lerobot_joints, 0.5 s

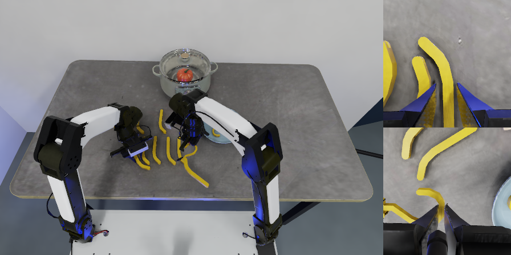R joints 41 112 101 -77 2 -17, 293 -62 110, -1 -2 -100, 86 -51 0, 6. L joints -21 109 73 -62 11 130, 274 162 20, -24 -13 -96, -50 86 1, 20. Camera -151 -42 852, 57 -1 -82, 0 -100 2
{"right_j1.pos": 40.5, "right_j2.pos": 112.2, "right_j3.pos": 100.5, "right_j4.pos": -77.3, "right_j5.pos": 2.3, "right_j6.pos": -17.2, "right_grip.pos": 6, "left_j1.pos": -20.6, "left_j2.pos": 109.2, "left_j3.pos": 72.8, "left_j4.pos": -62.4, "left_j5.pos": 11.0, "left_j6.pos": 130.2, "left_grip.pos": 23}

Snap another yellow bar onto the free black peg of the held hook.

{"right_j1.pos": 40.5, "right_j2.pos": 112.2, "right_j3.pos": 100.5, "right_j4.pos": -77.3, "right_j5.pos": 2.3, "right_j6.pos": -17.2, "right_grip.pos": 0, "left_j1.pos": -20.7, "left_j2.pos": 109.6, "left_j3.pos": 71.9, "left_j4.pos": -61.0, "left_j5.pos": 10.3, "left_j6.pos": 130.2, "left_grip.pos": 23}
